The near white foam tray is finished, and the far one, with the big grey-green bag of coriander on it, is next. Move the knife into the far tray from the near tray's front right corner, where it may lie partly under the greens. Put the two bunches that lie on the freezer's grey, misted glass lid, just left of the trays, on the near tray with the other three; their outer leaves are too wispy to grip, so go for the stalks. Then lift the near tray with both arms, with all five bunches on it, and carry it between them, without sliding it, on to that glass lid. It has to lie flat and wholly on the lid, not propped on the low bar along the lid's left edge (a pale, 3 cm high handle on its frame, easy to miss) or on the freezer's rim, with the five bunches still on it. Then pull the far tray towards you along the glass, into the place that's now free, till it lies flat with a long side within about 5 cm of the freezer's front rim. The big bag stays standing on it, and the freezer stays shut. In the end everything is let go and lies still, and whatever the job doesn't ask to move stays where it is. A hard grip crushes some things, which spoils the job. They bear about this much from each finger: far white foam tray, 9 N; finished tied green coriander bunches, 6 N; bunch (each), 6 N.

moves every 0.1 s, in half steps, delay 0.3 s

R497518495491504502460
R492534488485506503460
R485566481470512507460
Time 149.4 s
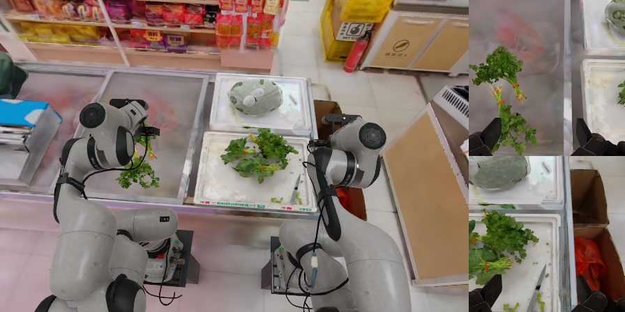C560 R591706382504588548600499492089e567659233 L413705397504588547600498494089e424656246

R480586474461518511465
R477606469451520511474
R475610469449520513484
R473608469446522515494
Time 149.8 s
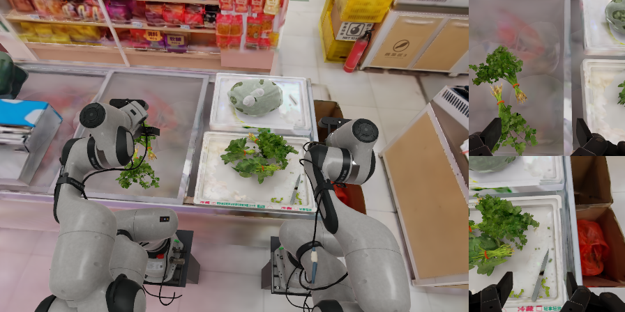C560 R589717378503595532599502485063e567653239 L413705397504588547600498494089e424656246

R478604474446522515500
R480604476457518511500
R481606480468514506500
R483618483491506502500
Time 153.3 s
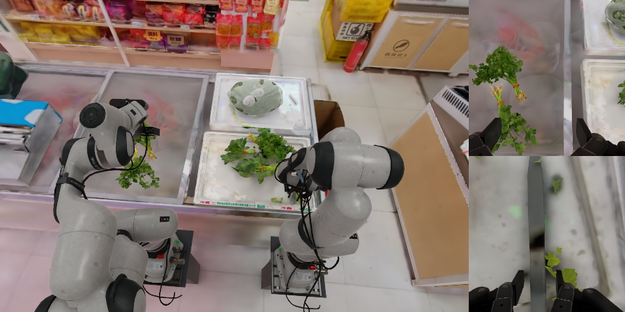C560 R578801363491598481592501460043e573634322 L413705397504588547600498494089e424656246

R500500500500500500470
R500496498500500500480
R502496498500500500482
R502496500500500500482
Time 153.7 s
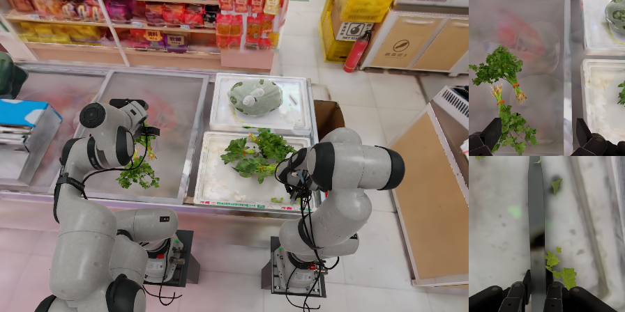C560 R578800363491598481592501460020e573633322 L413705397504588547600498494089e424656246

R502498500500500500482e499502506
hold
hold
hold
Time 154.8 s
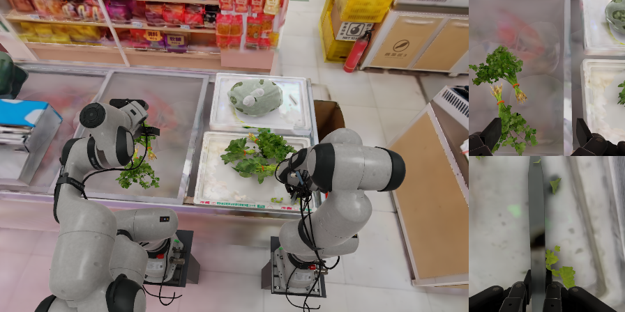C560 R578799363491598481592501460019e573633319 L413705397504588547600498494089e424656246

R514446557503496496490
R524464602505492497490
R525484629503490496490
R523490628503490496490
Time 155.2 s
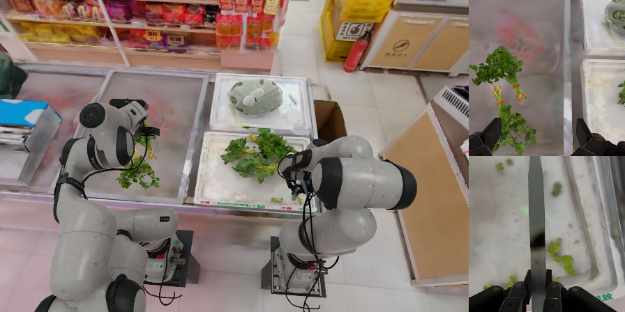C560 R578788367491598481592501460019e573631310 L413705397504588547600498494089e424656246

R523484628507490497490
R526480627507490497490
R526484627505492497490
R525488629505492497490
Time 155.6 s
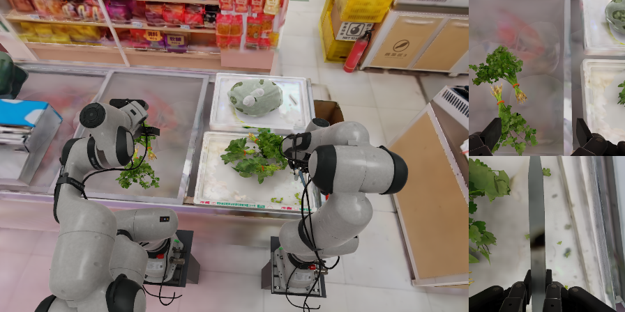C560 R583784393494599485594500467019e574633321 L413705397504588547600498494089e424656246

R527490629504490499490
R527492629504490499490
R527498629504492499490
R523504630504492499490
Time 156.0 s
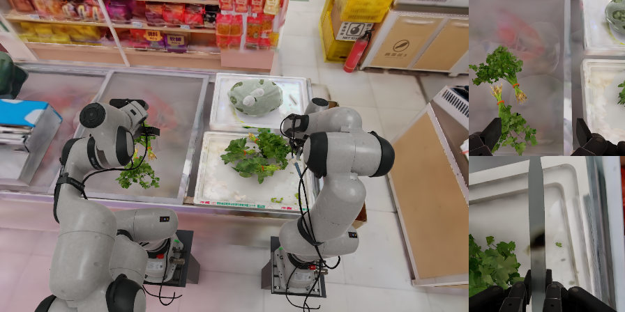C560 R588780420497599490596500473019e574640335 L413705397504588547600498494089e424656246

R523510630506490499490
R527512633506490499490
R525520631506492499490
R525524631504492499490
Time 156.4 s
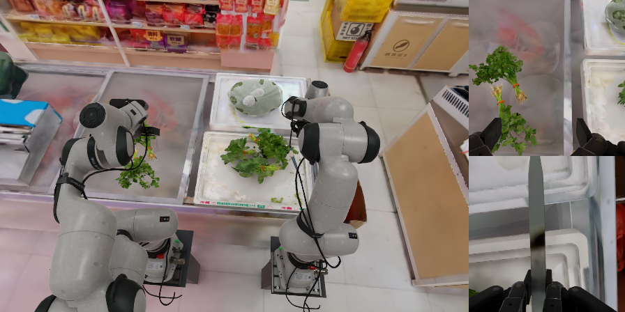C560 R593779448499600495598500480019e575651351 L413705397504588547600498494089e424656246

R524530624504492499490
R523530618504492499490
R518534589504494499490
R515538564502496498490
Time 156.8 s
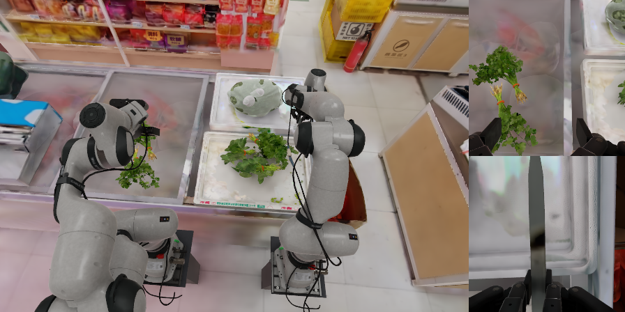C560 R598784475500600500599500487019e578670366 L413705397504588547600498494089e424656246

R508544532
R505550515
R504540503
R506526503
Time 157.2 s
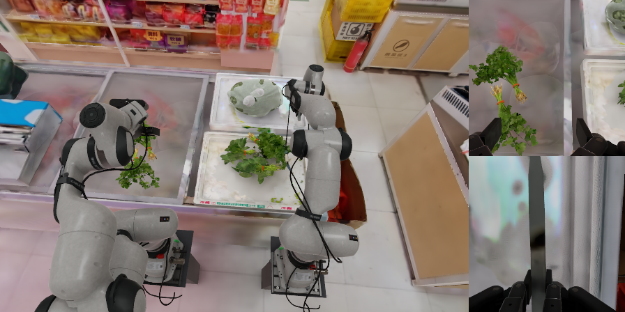C560 R600792491500600502600500491019e581693375 L413705397504588547600498494089e424656246

R504516503
R504516503
R504512503502500500518
R504504503502500500518
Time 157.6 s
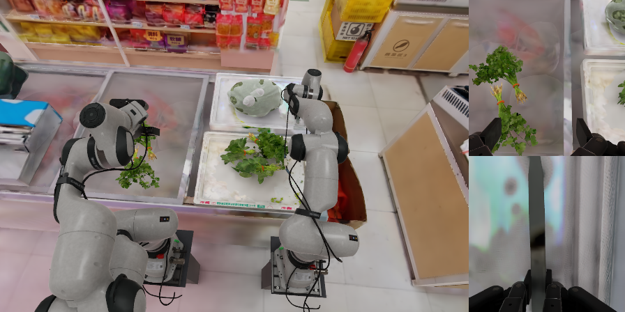C560 R601799492500600502600500491019e581701376 L413705397504588547600498494089e424656246

R504506501500500500518
R504506499500500498510
R504504501
R504504499
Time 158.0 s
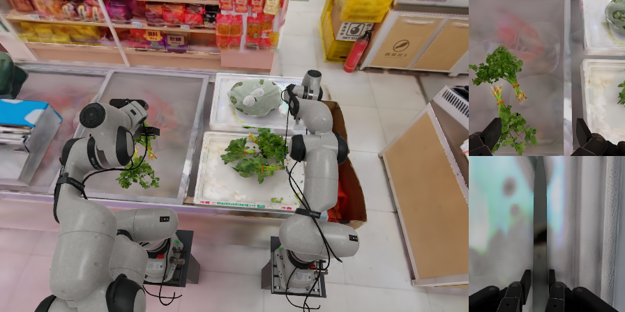C560 R601800493499600503600501492031e582702376 L413705397504588547600498494089e424656246

R502502498
hold
hold
hold
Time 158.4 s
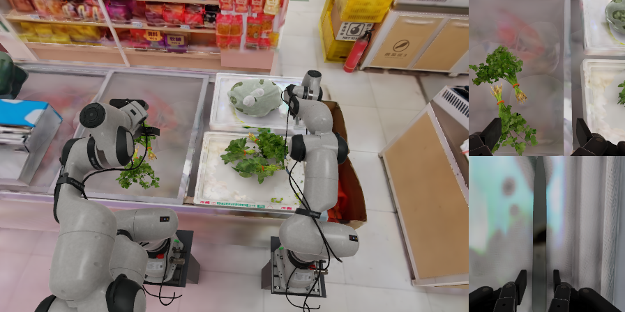C560 R601800493500600503600501492036e582702376 L413705397504588547600498494089e424656246

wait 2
R501484494 L489514506496498499460
R502466490 L479530513494496499460
R500430480 L455560526488490498460
R499406471 L443576534485488495469
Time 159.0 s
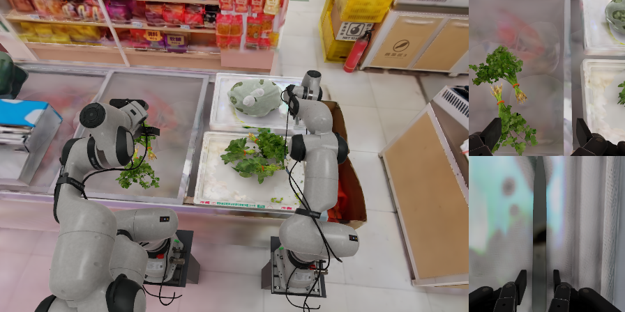C560 R601800492500600503600500492036e582700376 L412706397504588546600498495088e424655247

R518408444500500502518 L427596542481486494479
R534420427500500500518 L424598547480486496490
R552436406500498500516 L422602547480484498500
R555438398500498502506 L424600547480484498500
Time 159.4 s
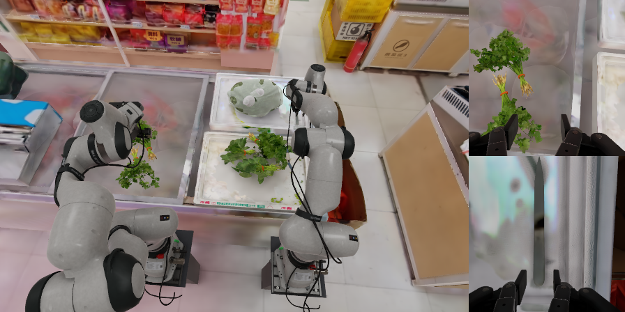C560 R602786488500600503600500491037e581685372 L403720401504593537600495503050e424645260

R558440395 L425598545480484498500
R559440397 L422600547480482498500
R555442398 L424600547480482498500
R556444396 L424602547480484498500
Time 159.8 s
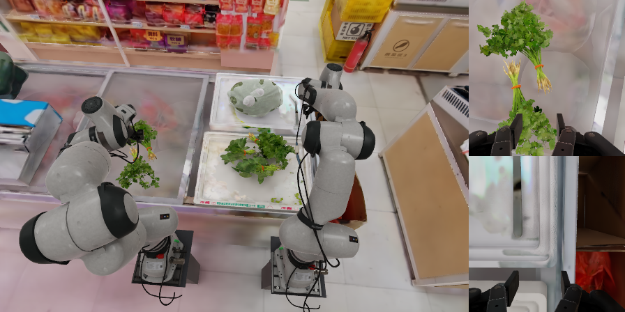C560 R614771468500600501600500491054e583661359 L387742410502597523599494516045e420632291

R560452395 L449598533482484501500
R560458393 L472598519484486501500
R561466391 L497570506490490500500
R561470389 L497544504494494501500
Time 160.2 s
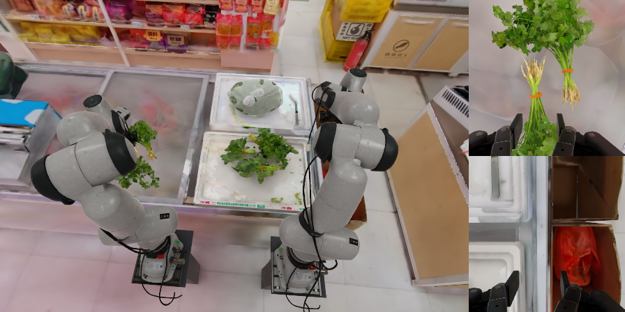C560 R628760445500600502600500491054e585646343 L371765418501600507596497529045e413631323

R561478387 L499512504
R561484389500498500500
R563492388498498500500
R563498388
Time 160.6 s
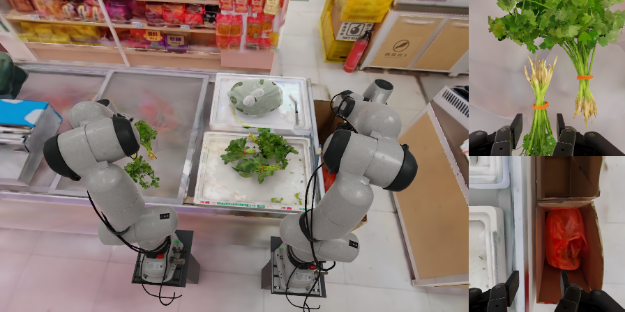C560 R642753421499600502600501491054e585637327 L370778419500600500594500535045e410636338

R563500388
R563500390500500500500
R557500401
R551500412498498500500
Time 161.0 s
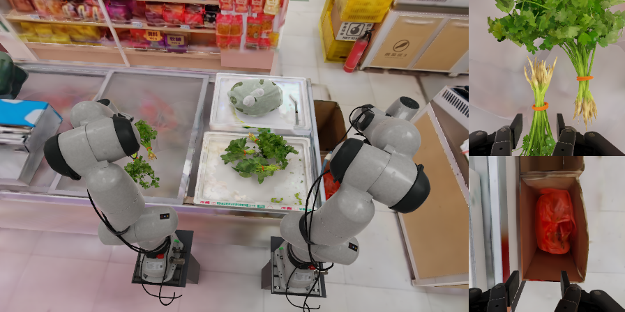C560 R656752396499600500600501492054e586633315 L370778420500600500594500535045e410636339

R533498441
R521496463
R508496489
hold
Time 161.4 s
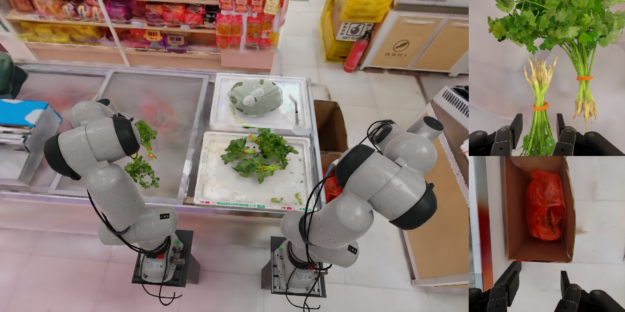C560 R668753375499600499600501491054e586631308 L370778420500600499593500535045e410636339

R501496504
R499496504
R499496504
R500496502
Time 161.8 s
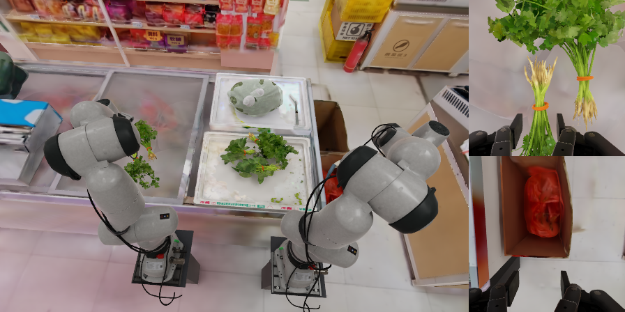C560 R669753372499600499600501492054e586631307 L370778420500600499593500535045e410636339

hold
hold
hold
L498520500500496500500
L498540502500494500500
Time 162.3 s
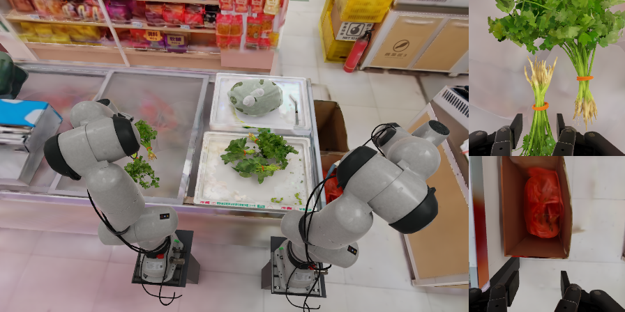C560 R669753372499600499600500492054e586631307 L370778420500600499593500535045e410637339

L495568505500492500500
L495578507502492498500
L495570507
L497560504
L499538504
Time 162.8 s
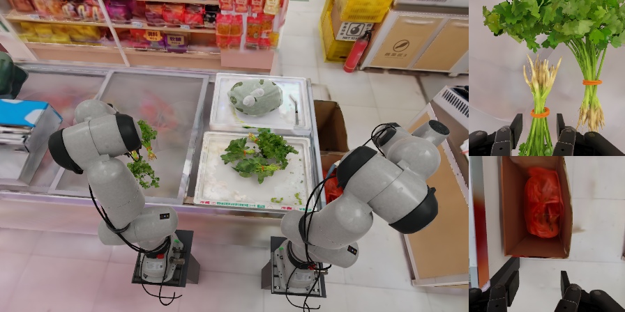C560 R669753372499600499600501492054e586631307 L369788420500600499592500540045e409640345

L499528504
L497512504
L498504502
hold
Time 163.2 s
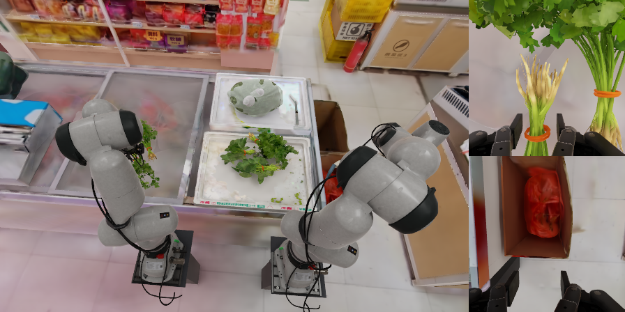C560 R669753372499600499600501492054e586631307 L369799420500600499591500541045e407645353

hold
hold
L500504502500500500480
L498506502500500500480
L498506502500500500484
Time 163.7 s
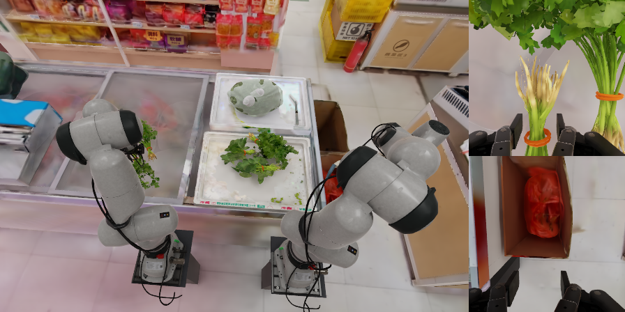C560 R669753372499600499600501492054e586631307 L369800420501600500591500541045e406646354

L500504502500500500494
L500502502
hold
hold
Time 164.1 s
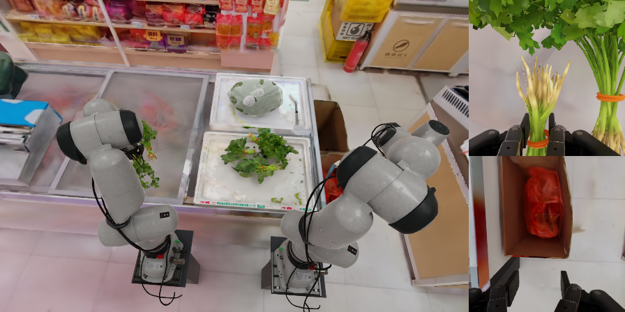C560 R669753372499600499600501492054e586631307 L369800420501600499591500541026e406646355

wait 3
L500488500500498500500
L500476500
L506470499502504502500
L513470494502512502500
L528470493503526505500
L534464494505538505500
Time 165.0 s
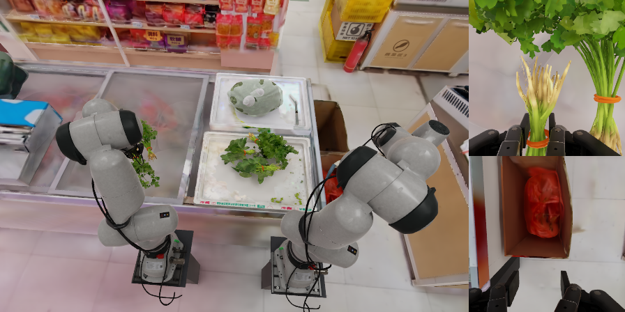C560 R669753372499600499600501492054e586631307 L368798421501600500591499541026e407645353

L545456496507546505500
L550452493507552505500
L547452488509552506500
L544454484511550504500
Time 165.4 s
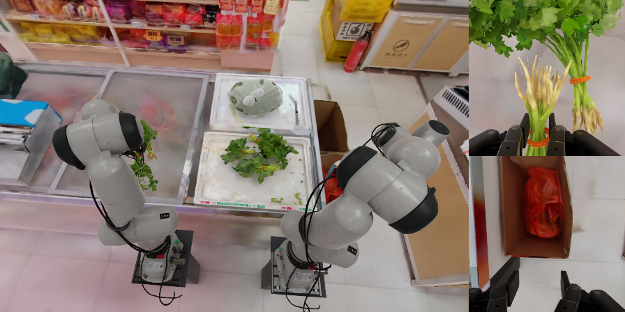C560 R669753372499600499600501492054e586631307 L375791421498600504598501519026e410640346

L537458478516548501500
L533460477519546497500
L531462473519548495500
L533460474517548495500
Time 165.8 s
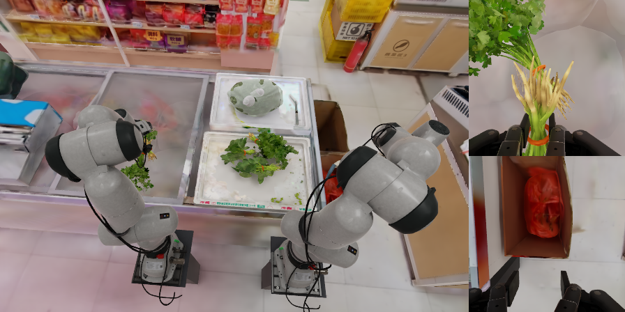C560 R669753372499600499600501492054e586631307 L384781420497599513598505479026e413634334

L531458475517548495500
L529458477516550493500
L524454478516542489500
L524446480517534483500
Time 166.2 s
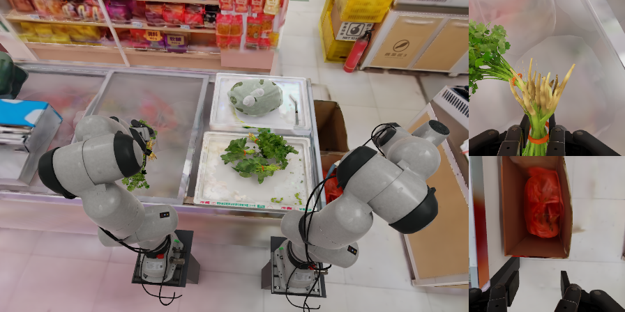C560 R669753372499600499600501492054e586631307 L391773415507597525584508446026e416631321

L521426486518520479500
L512414490516506477500
L505430497511502482500
L505458497506502487500
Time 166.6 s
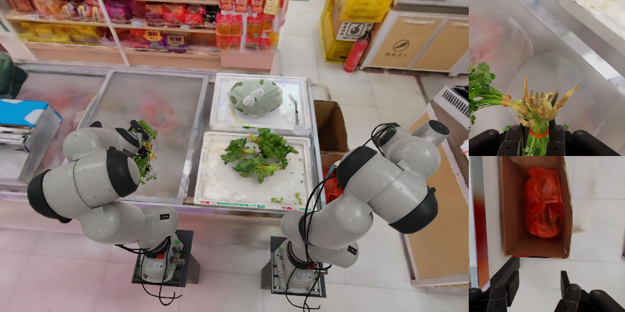C560 R669753372499600499600501492054e586631307 L396762412523592533566510426026e417629307

L504488499501502494500
L504494499
L502498498
hold
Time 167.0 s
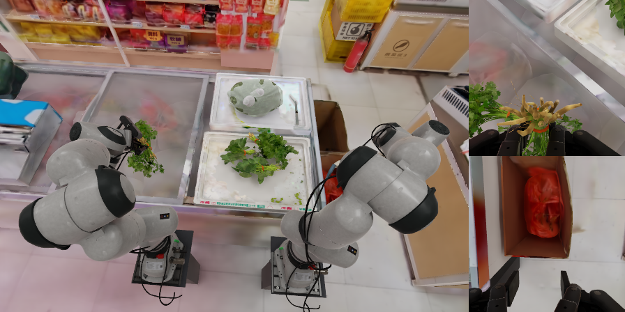C560 R669753372499600499600501492054e586631307 L396750411534586539566508425026e418630295

hold
hold
hold
hold
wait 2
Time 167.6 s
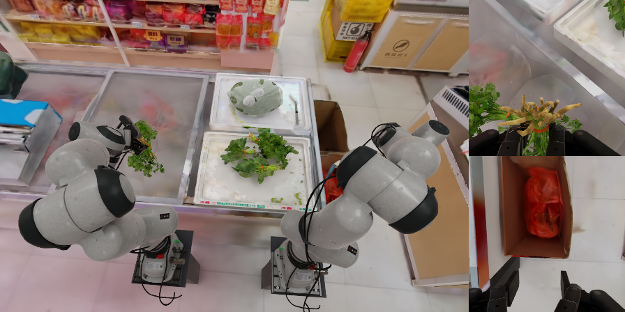C560 R669753372499600499600501492054e586631307 L397750411535585539566508425026e418630295

L520500493500504500500
L537500488500508502500
L571500478501514494500
L591500472502516488500
L603500470504520491500
L603500472504520499500
L609502471502520500500
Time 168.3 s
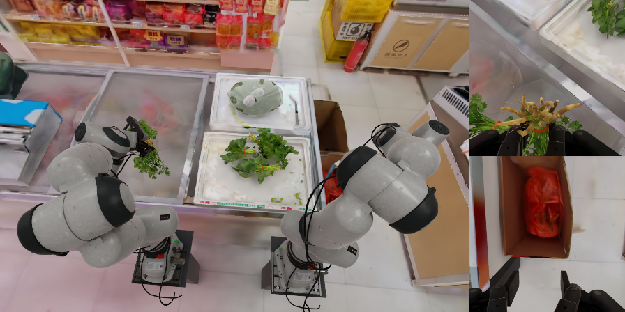C560 R669753372499600499600501492054e586631307 L408750408540584536559506420026e418631290

L607502473502520500500
L605504472500520498500
L605502472500520498500
L607504473502520498500
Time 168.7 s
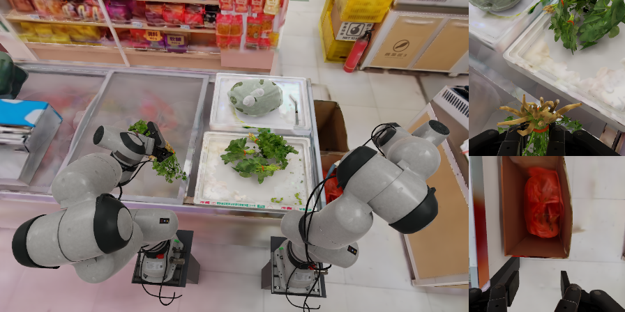C560 R669753372499600499600501492054e586631307 L431750401548582530545506411026e417633282

L607502473502520498500
L605504472502520500500e502496511
L604504474502520500500e509492520
L606504477502520500500
